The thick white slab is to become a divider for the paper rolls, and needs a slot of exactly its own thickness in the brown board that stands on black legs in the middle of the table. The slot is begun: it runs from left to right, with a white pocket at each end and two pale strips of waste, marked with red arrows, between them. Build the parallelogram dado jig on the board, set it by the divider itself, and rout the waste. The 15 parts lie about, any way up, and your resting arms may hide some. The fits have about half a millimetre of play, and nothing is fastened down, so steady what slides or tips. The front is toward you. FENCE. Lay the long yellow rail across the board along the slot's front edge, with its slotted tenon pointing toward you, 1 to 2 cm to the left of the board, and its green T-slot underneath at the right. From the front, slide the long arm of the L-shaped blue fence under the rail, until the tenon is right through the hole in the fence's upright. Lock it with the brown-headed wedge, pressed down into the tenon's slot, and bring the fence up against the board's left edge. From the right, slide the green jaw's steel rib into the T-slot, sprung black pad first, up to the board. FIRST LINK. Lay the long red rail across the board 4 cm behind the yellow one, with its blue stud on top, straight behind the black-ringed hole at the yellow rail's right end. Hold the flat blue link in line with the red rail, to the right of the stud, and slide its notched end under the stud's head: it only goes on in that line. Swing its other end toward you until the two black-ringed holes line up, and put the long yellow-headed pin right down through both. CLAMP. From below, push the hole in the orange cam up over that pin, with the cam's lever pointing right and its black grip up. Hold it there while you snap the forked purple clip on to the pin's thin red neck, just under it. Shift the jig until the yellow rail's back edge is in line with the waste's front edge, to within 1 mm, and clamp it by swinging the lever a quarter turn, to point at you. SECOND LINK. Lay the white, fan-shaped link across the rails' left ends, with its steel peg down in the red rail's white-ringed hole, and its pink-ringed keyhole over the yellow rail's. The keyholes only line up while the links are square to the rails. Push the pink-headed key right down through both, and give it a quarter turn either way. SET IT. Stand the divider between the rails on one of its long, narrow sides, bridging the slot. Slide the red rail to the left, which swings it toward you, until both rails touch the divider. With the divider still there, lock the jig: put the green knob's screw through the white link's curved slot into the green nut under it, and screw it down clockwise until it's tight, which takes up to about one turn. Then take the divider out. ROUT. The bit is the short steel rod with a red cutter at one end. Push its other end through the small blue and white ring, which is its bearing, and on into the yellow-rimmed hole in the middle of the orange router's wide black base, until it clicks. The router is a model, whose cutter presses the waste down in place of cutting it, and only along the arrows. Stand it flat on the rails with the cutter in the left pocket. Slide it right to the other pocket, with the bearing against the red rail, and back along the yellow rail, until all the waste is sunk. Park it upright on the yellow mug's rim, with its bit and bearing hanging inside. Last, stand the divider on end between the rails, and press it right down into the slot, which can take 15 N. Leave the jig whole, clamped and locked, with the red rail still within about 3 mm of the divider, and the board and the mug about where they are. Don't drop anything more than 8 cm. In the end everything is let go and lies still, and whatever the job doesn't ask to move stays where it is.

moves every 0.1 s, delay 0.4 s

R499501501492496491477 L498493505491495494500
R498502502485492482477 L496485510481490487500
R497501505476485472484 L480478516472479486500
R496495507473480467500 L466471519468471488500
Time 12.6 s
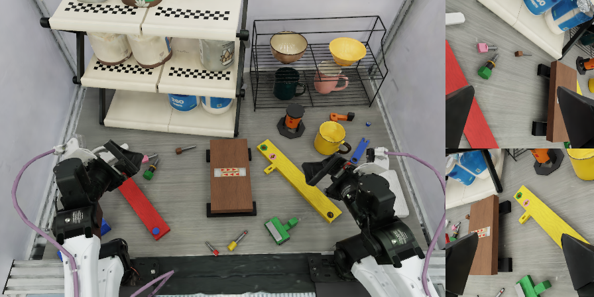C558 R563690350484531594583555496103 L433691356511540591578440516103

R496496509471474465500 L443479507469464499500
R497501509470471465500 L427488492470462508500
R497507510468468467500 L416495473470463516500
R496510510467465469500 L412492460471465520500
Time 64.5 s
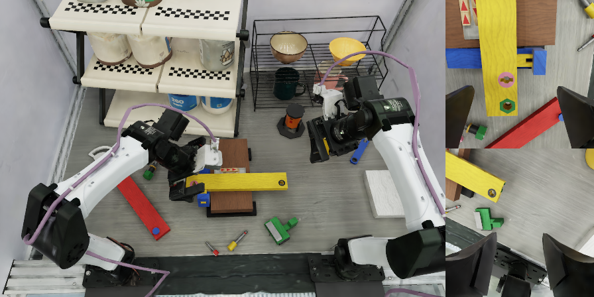C558 R564684356469587539589511544056 L480707348556583499502497400103

R496492508511489500500 L500500503
R494493508508492501500
R495494506506494501500
R496495506505496501500 L501498500
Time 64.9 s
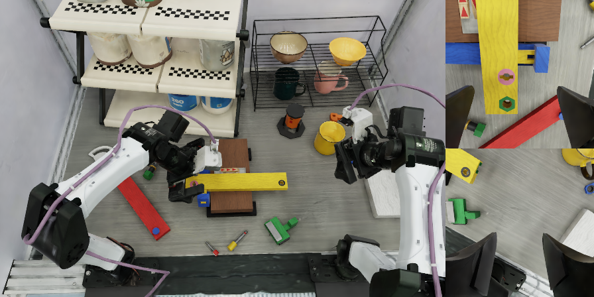C558 R576686349467579553586501551056 L478709348553585500504498400103

R497495505505497501500 L500498500
R498496503504499501500 L500498499
R499497501 L500498499
R499498499 L500498499
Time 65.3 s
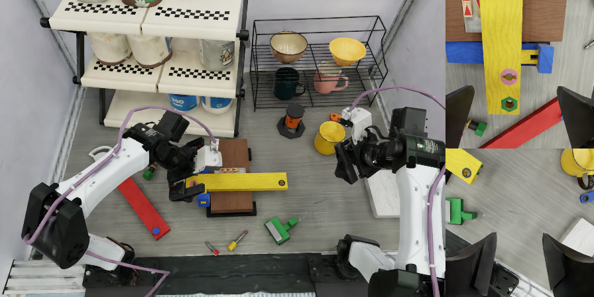C558 R576686350464576554582499557056 L478709349553585502505499400103

L500498499
hold
hold
hold
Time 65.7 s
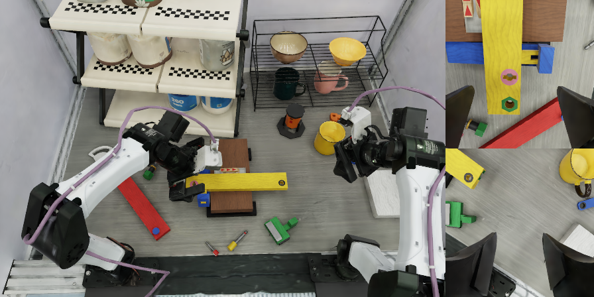C558 R575685351462574556581497559056 L478709349553585502505499400103

hold
hold
L501507500
L502515501499502500500
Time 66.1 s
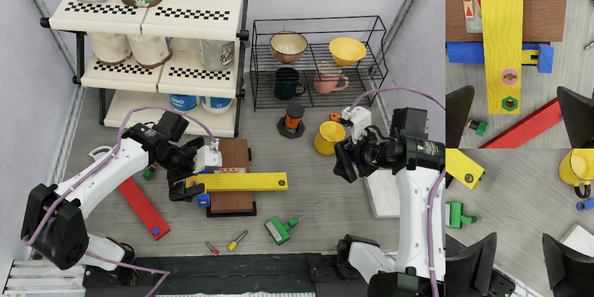C558 R575685351462574556581497559056 L478709349553585502505499400103

L502521501
L503522503
L504520504
L507517504
L510514504
L511511503
L512510502
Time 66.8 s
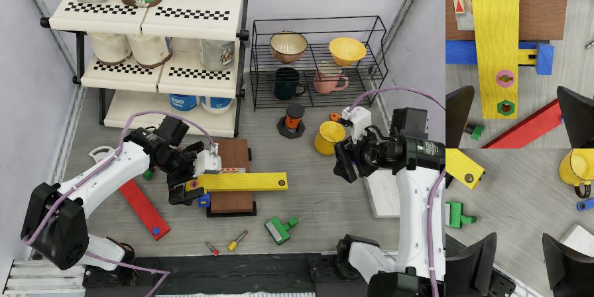C558 R575685351462574556581497559056 L478713348553585501505498400103

L512509501
L512509501
L509508501
L506507501
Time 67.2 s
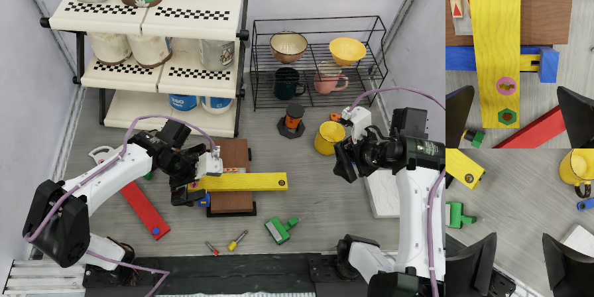C558 R575685351462574556581497559056 L479716348553585502503500400103

L503507502
L502506502
L502507502
L502507502
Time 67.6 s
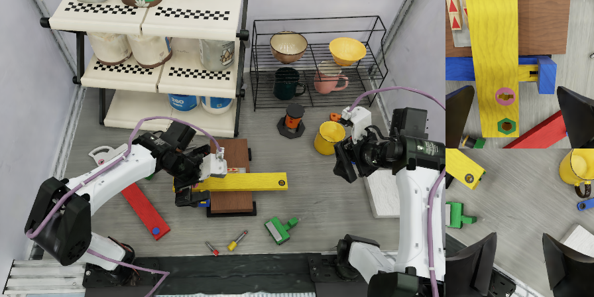C558 R575685351462574556581497559056 L482716348554584501502500400103

L501506502
L501504501
L500501501
hold
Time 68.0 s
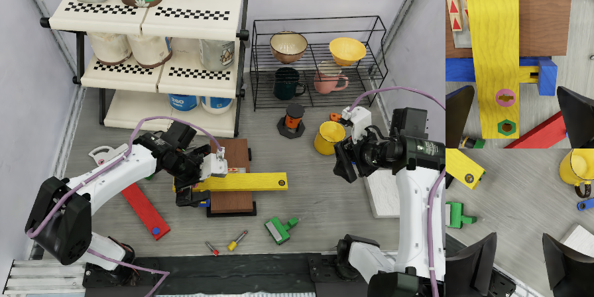C558 R575685351462574556581497559056 L483717348554584501503499400103

hold
hold
L498500503500499500460
L498501506500499500460
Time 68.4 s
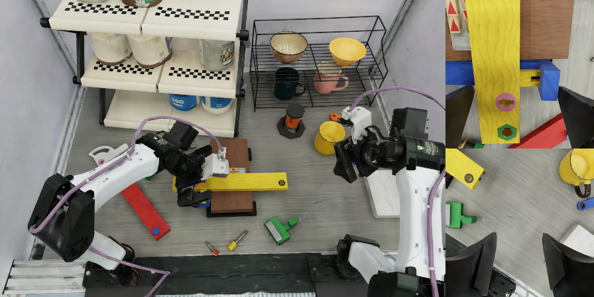C558 R575685351462574556581497558056 L483718348554584500503498400103

L498501506500499500460
L499500506499500500460
L499500507499501500460
L499500507499501500460
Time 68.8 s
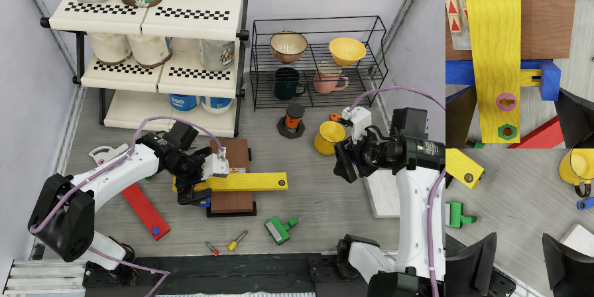C558 R575685351462574556581497558056 L483718349553585501504499400080

L499500507499501500460
L499500507
L499500507
L499500506
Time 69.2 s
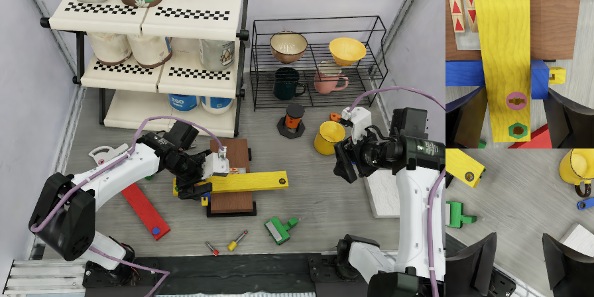C558 R575685351462574556581497558056 L483718349553585501504499400066

L499500506
L499500506
L499500506
L499500506
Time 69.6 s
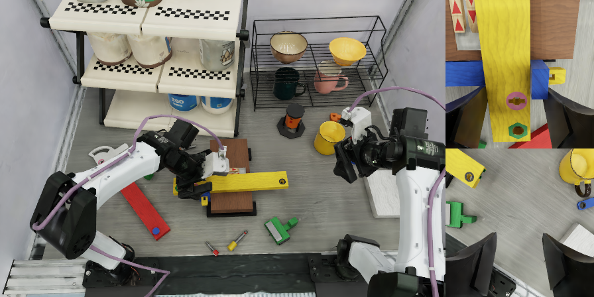C558 R575685351462574556581497558056 L483718350553585500504498400066

L499500505
L498500504
L498500503
L498500503
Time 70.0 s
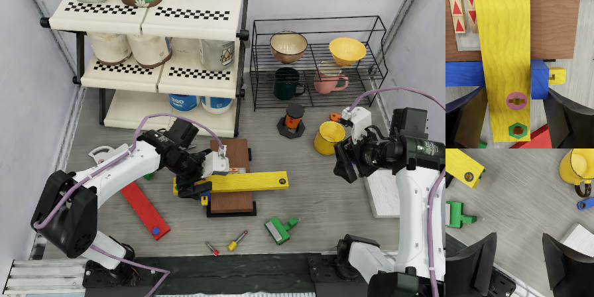C558 R575685351462574556581497558056 L483718350554584500503498400066

L499500503
L499500503
L499500503
L499500503
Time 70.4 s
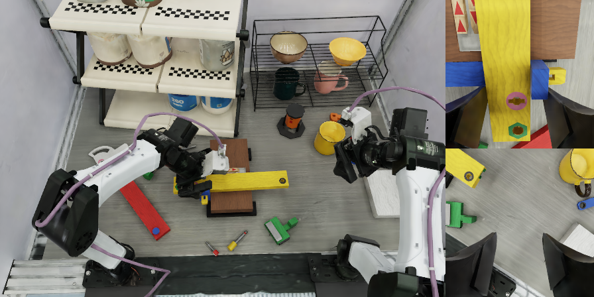C558 R575685351462574556581497558056 L483718350554584499503497400066

L499500502
L499500502
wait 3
L500499501500502500490
hold
hold
L500499498
L500499497
L500499496
L501499496
L501499496
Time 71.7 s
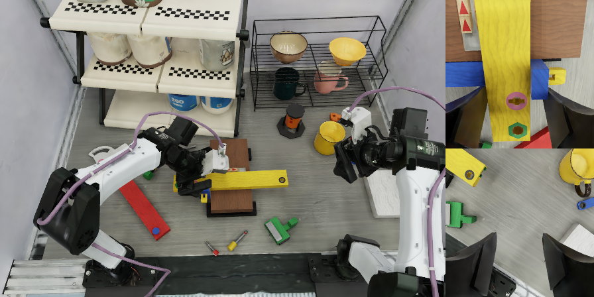C558 R575685351462574556581497558056 L483718352553585500502499400066

L501499496
L500499496
L500499497
L500499497
L500499497
L500499497
L500500498499500500514
L500500500500500500514
L500500500500500500513
hold
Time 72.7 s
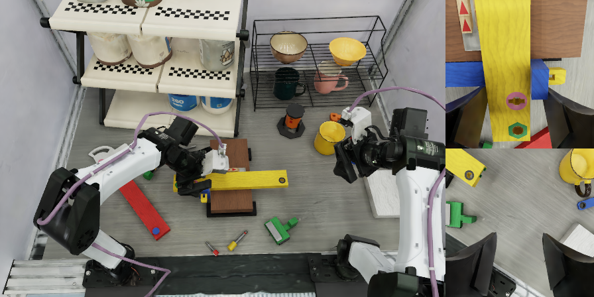C558 R575685351462574556581497558056 L483718352553585500501499400066

L501499502
L502499502
L502499502
L502499502
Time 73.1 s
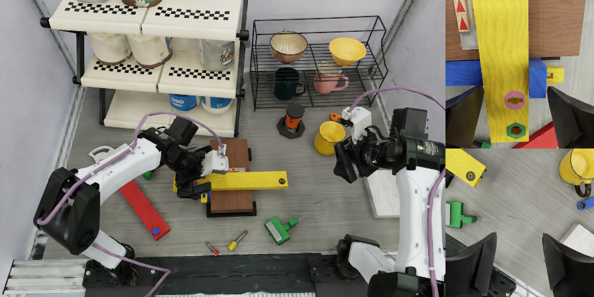C558 R575685351462574556581497558056 L482718351553585499502498400078

L502499502
L502499502
L502499502
L502499502
L502499501
L502499501
L501499501
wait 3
L500496500
L499492501
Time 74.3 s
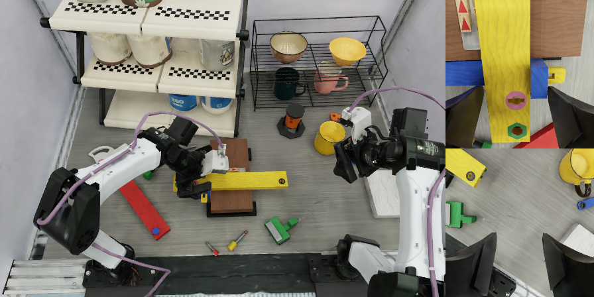C558 R575685351462574556581497558056 L483718352553585500502499400078

L500488500
L499487499
L497488495
L496488494
L496487493
L496486493497500501500
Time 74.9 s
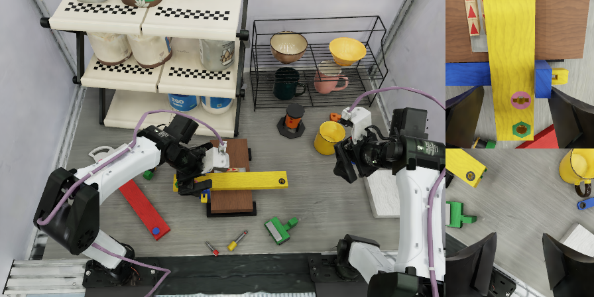C558 R575685351462574556581497558056 L484716353554584501502501400078

L496486493
L496486493497499500500
L495487495497499499500
L494487497497498498500
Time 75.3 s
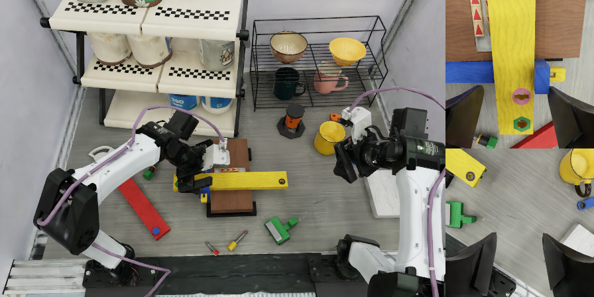C558 R575685351462574556581497558056 L484713354554584501502500400078

L495488497497499498500
L497491495497499498500
L499494491497501498500
L499496490496501498500
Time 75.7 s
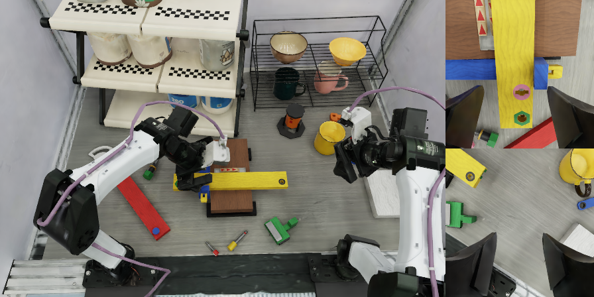C558 R575685351462574556581497558056 L483710354554584501502500400078

L499496490497501498500
L499496490497501498500
L499496492
L499497494
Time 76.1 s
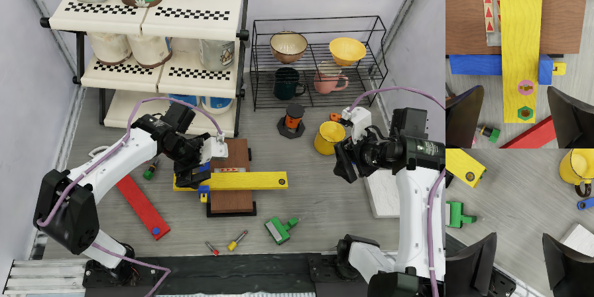C558 R575685351462574556581497558056 L483709355554584502504500400078

L499498496
hold
hold
L499502500
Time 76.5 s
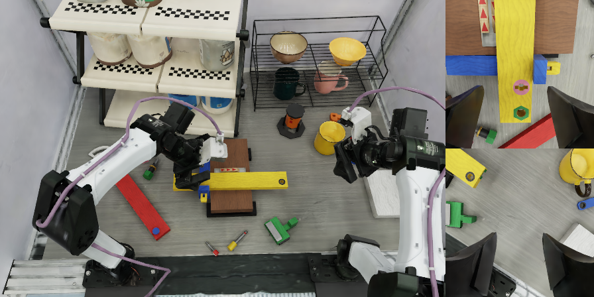C558 R575685351462574556581497558056 L483708354555583500504498400078

L499502500
L499502500
L499502500
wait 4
L498500505499499499492
L497498510498497496492
L493497521498495492494
L492496529498494489500
L486498543499492484500
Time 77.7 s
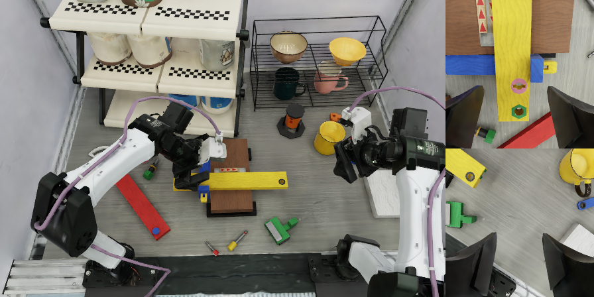C558 R575685351462574556581497558056 L482707353556583500503498400077

L482499554500491479500
L474505563504489475500
L469511567508489473500
L464520561512490473500
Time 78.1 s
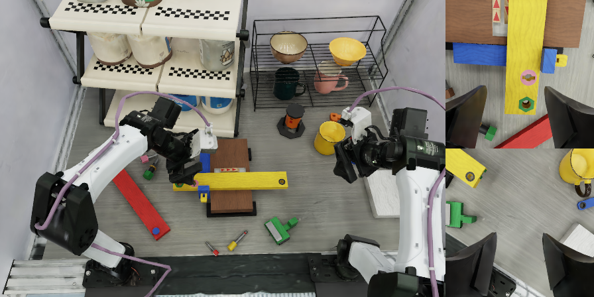C558 R575685351462574556581497558056 L477707358561580502511495401071

L460531551513491474500
L466540539513492477500
L474541535515494480500
L497534528514498486500
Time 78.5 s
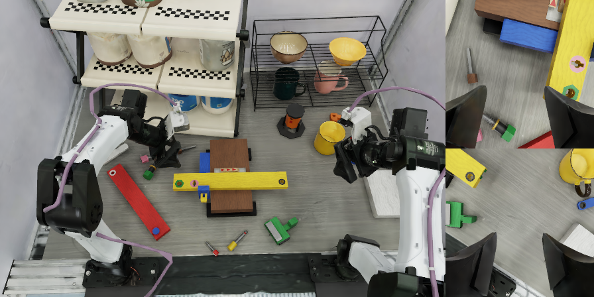C558 R575685351462574556581497558056 L465710375574566515527492404071

L514527525512501491500
L518513519510502494500
L515504514507502496500
L510500509504502496500
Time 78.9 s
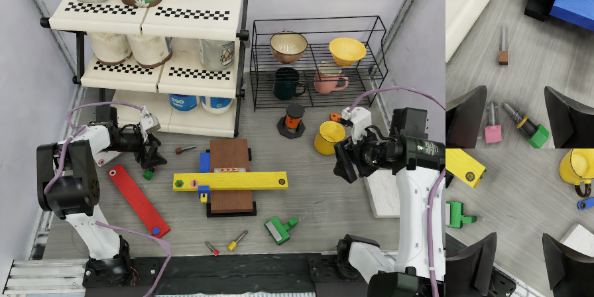C558 R575685351462574556581497558056 L451724384582549530538491408071

L508501505501501497500
L508502502499501497500
L507504501499501497500
L506504499498502498500
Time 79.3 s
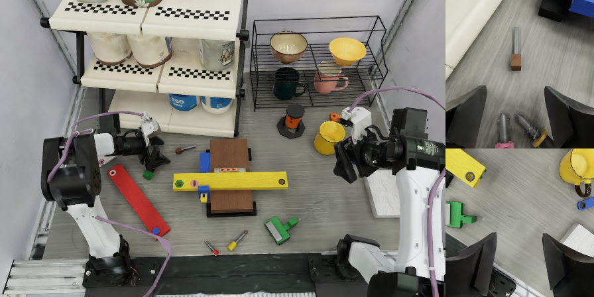C558 R575685351462574556581497558056 L453729389583543534538499408071

L505504499
L503501499
hold
L500498501
